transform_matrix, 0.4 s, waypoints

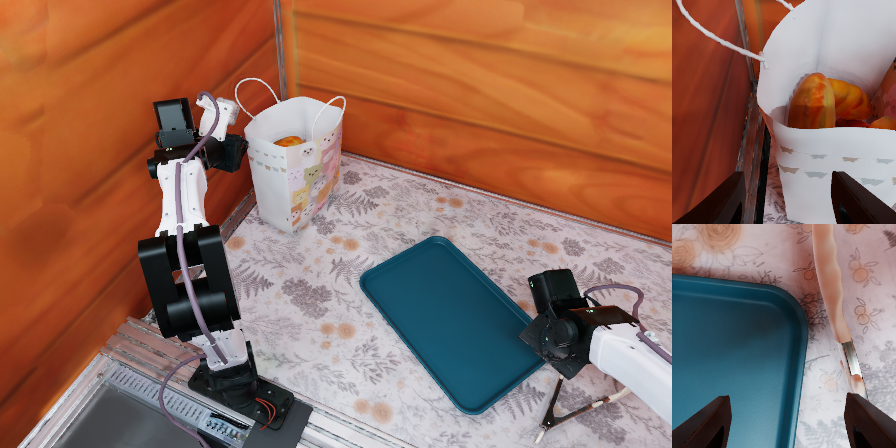R 286 -211 91, 42 -16 -89, -44 -90 -4, 56. L 369 498 287, 89 4 -45, 3 -100 -2, 43. Camera -215 24 849, 61 26 -75, 40 -92 1
right matrix: 0.792 -0.442 0.422 0.286 -0.413 -0.896 -0.164 -0.211 0.450 -0.045 -0.892 0.091; gripper: 0.056
left matrix: 0.447 0.035 0.894 0.369 0.002 -0.999 0.038 0.498 0.895 -0.015 -0.447 0.287; gripper: 0.043

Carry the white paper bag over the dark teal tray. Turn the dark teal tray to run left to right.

right matrix: 0.794 -0.556 0.245 0.252 -0.525 -0.831 -0.183 -0.189 0.305 0.017 -0.952 0.083; gripper: 0.050
left matrix: 0.572 0.022 0.820 0.399 0.018 -1.000 0.014 0.519 0.820 0.007 -0.572 0.324; gripper: 0.042
